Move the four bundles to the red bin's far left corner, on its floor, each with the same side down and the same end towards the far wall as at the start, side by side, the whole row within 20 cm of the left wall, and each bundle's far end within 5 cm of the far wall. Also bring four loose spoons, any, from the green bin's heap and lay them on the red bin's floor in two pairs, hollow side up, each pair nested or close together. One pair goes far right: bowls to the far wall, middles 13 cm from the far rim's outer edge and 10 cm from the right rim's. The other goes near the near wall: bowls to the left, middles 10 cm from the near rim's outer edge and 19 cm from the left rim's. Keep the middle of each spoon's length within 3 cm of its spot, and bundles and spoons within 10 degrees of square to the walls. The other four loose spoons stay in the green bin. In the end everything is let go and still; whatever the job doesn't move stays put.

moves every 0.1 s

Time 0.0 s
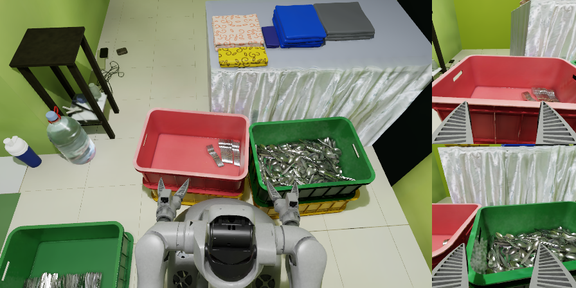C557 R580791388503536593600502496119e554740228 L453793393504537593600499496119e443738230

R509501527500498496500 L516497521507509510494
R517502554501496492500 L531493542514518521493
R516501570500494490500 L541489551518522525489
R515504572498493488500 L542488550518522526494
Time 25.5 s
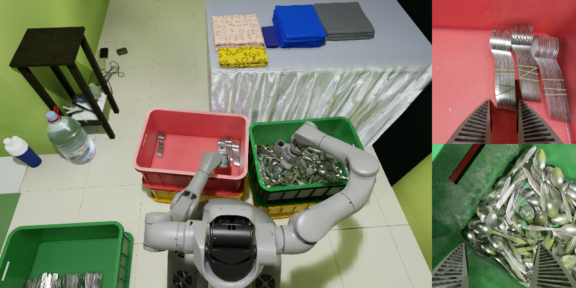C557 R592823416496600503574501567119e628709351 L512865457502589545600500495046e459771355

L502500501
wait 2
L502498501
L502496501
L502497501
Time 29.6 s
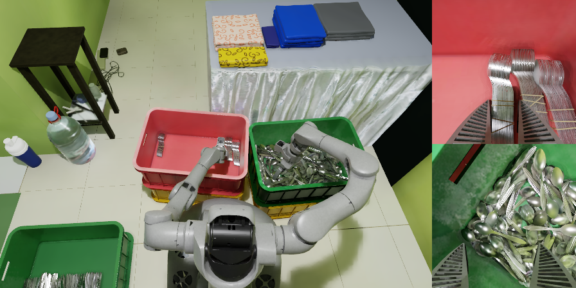C557 R592823416496600503574501567119e628709351 L511865472506585553599500489046e458763364

L497499519
L500497512501500501477
L501496506501500500477
L500500500500500500491
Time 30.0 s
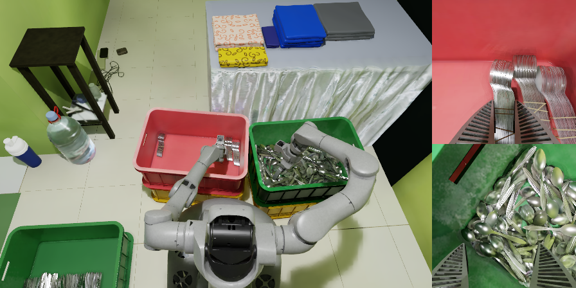C557 R592823416496600503574501567119e628709351 L511863474506584553599500489033e458761365

L500500500500500500491
L500498502500500500491
L500498501
L500498502
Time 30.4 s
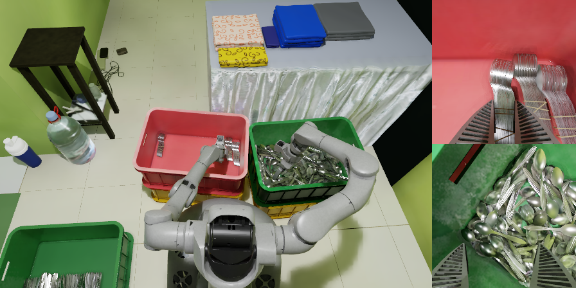C557 R592823416496600503574501567119e628709351 L510864474506585553599500489033e458761365

L501498501
L501498502
L499494501
L498489500
L491487500
L486488500
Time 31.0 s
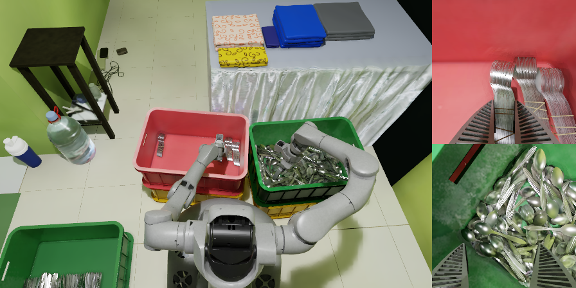C557 R592823416496600503574501567119e628709351 L509860474507585553599499489033e456762364

L488493501
L495498501
hold
hold
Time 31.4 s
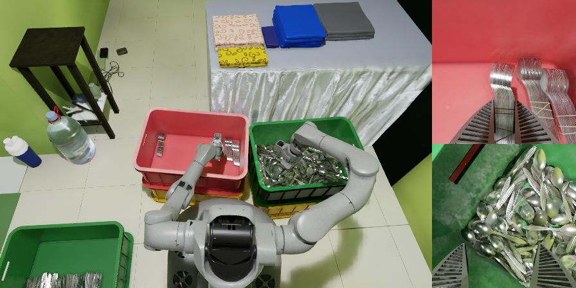C557 R592823416496600503574501567119e628709351 L507859474506585553599500489033e454763364

hold
hold
hold
hold
